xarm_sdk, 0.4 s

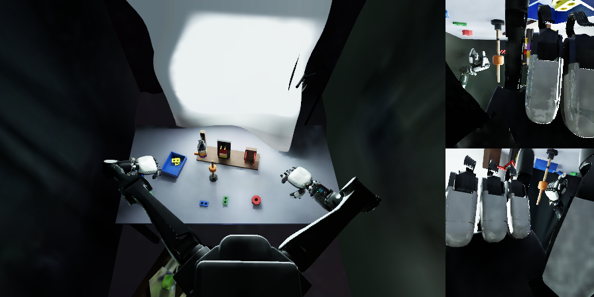R 347 -244 107, -23 65 -73, -82 -53 -22, 54, tips 42 116 75, 45 36 81, 22 79 11, 36 77 -2, 48 77 -19. L 371 462 54, -37 -10 -92, 60 -79 -15, 42, tips 19 -107 82, 20 -38 84, 16 -73 18, 32 -72 8, 49 -71 -4. Camera -127 50 1248, 51 3 -86, 6 -100 0
right.set_servo_cartesian([347.2, -244.2, 107.0, -163.4, 40.7, -45.9])
right.set_gripper_position(489)
right.move_thumb(41.6, 116.2, 74.5)
right.move_index(45.3, 36.1, 81.2)
right.move_middle(22.5, 78.7, 10.9)
right.move_ring(35.7, 77.5, -2.4)
right.move_little(47.5, 76.5, -19.0)
left.set_servo_cartesian([371.4, 462.5, 54.0, -170.6, 20.9, 40.5])
left.set_gripper_position(380)
left.move_thumb(18.5, -106.5, 81.9)
left.move_index(19.7, -38.3, 83.8)
left.move_middle(15.6, -73.1, 17.9)
left.move_ring(32.0, -72.2, 7.6)
left.move_little(48.7, -71.3, -3.6)

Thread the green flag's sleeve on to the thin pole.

right.set_servo_cartesian([347.0, -244.3, 107.1, -163.4, 40.7, -45.9])
right.set_gripper_position(543)
right.move_thumb(41.6, 116.1, 74.5)
right.move_index(45.4, 36.9, 81.1)
left.set_servo_cartesian([366.1, 474.7, 45.1, -167.9, 19.0, 38.1])
left.set_gripper_position(341)
